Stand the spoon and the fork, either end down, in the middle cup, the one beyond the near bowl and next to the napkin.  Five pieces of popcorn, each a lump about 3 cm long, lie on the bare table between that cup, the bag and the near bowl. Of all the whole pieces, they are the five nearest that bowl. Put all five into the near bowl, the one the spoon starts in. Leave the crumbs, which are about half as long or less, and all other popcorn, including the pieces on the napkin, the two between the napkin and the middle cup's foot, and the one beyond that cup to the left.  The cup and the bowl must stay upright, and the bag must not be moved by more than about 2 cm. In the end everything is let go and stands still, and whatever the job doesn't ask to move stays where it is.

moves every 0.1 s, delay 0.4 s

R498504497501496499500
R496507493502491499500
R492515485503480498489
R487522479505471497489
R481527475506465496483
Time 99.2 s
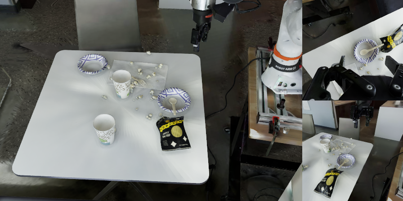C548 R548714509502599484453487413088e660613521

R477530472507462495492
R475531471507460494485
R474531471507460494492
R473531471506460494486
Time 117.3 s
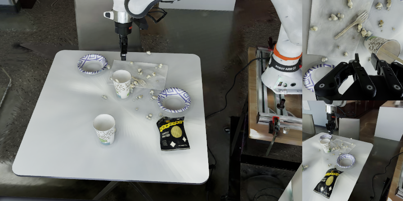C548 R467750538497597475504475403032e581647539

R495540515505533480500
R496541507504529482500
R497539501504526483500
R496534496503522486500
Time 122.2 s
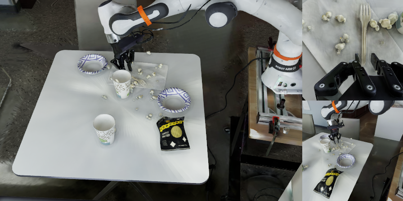C548 R471781546524594476429501429032e567683540

R498505500
R498505500
R498505501
R498504501
R498503501
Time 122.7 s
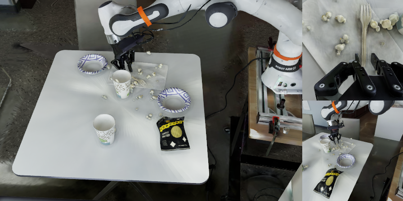C548 R471781546524594476430500429032e567684540

R498501501501500501467
R498500501501500501467
R498500501501500501471
R500501501501500500481
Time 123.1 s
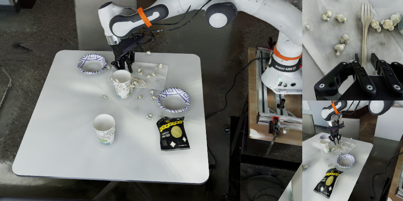C548 R471782545524594477431500428032e567684540

R501501501501500500491
R501501501501500500491
R501501501501500500491
R502501502
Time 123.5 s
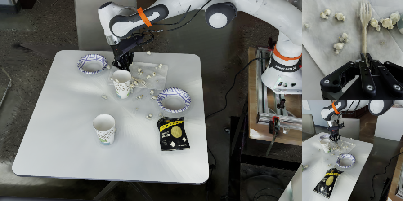C548 R470782545523594477431499428008e567684540

R502501502
R502501502
R502501502
R502500502
R502500502
R502500502
R502500502
R502500502
R502500502
R502500502
R502500502
R501491503
R500481503501500501491
R498462505506500506491
R498444506511500511491
R501428504515499515491
R508419500517499516491
R516418498517499516491
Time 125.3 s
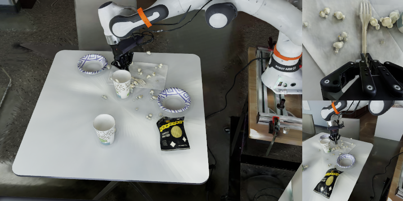C548 R468781547520596479431499428008e568679538

R523425497517501516491
R524431496517501516491
R522432495517502517491
R519432491517501518491
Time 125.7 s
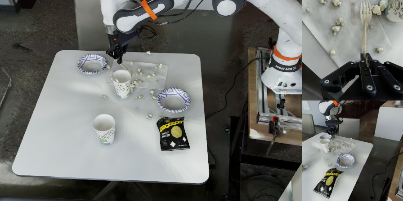C548 R460760549500600496433498426008e574661533

R516431487516501519491
R515434479516501519491
R513437471515501519491
R510452462514501518491
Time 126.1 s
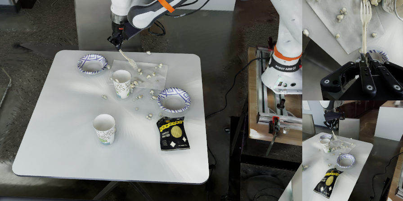C548 R461740550481597516435500424008e585641525

R507466455512501517491
R505479458510502515491
R500488462509502513491
R497493468508502512491
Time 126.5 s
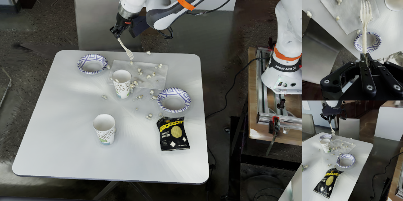C548 R461722544462586533436501423008e597630518

R494494473507502511491
R492495480506502509491
R490496484505502508491
R489496487505502508491
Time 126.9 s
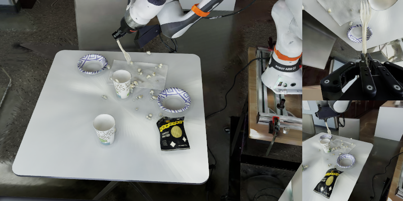C548 R462718531450576542437501423008e602627511

R489496489505502507491
R488495490504502507491
R488495490504502506491
R488493492503502506491
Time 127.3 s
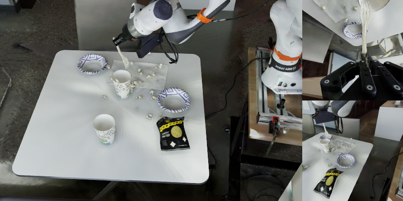C548 R461718525445570546437501423008e603628507

R487493492503502506491
R486492492503502506491
R486492493503502505491
R487492495503502505491
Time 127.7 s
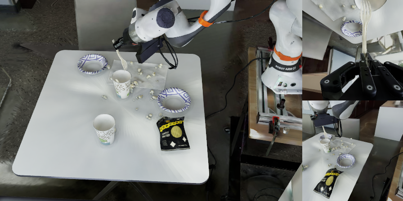C548 R461719522443567548437501423008e603629504

R487491497502502504491
R488491498502502504491
R489491499502502504491
R489491499502502503491
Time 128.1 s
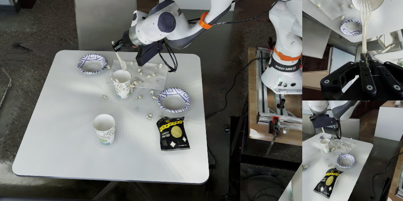C548 R460719520441565549437501423008e603630503

R491493499501502503491
R494495500
R497498501
hold
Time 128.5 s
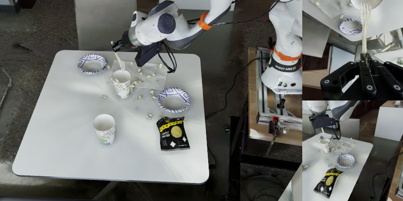C548 R459718520440563549437500423008e602630502

hold
hold
hold
hold
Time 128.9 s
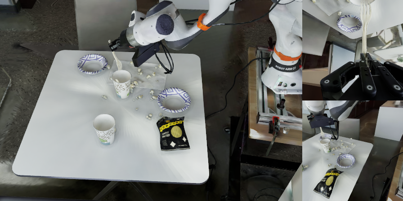C548 R457717520440562551435499424008e601631501

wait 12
R501504499
R501509498
R502522498
R502534497
R501546497
R499551496
